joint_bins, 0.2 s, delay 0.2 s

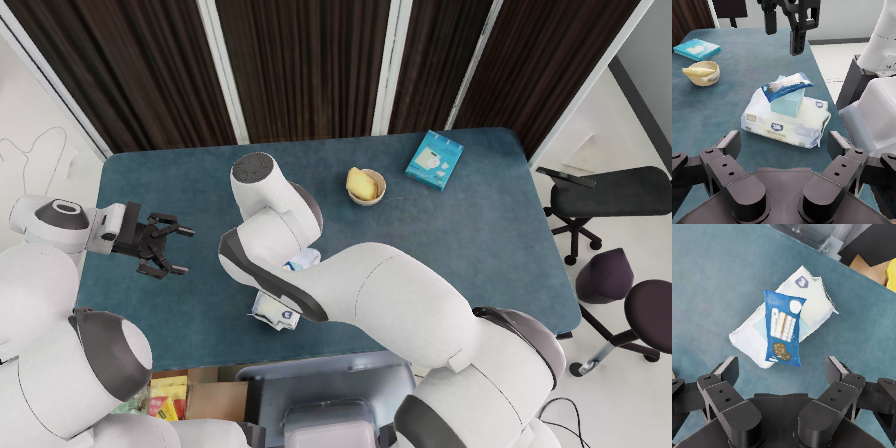R joints 14 1 27 -120 -1 121 146, 417 104 267, 0 -1 -100, -50 87 -1, 85. L joints 4 0 29 -132 -44 93 95, 414 307 259, 0 -82 -57, -100 0 0, 85. Camera 9 -22 1179, 46 -1 -89, 0 -100 1

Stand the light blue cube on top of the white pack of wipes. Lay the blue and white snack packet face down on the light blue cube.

128 129 128 129 129 128 127 254 128 128 128 128 128 128 128 255
